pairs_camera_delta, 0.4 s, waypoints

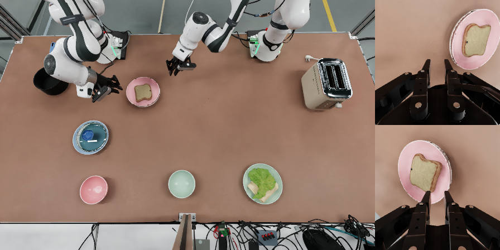R -369 -189 1007, 37 9 92, -77 58 25, 24. L -81 -291 1057, -39 42 82, -88 10 -47, 25. Camera 1042, -1 -34 -94

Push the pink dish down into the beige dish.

done
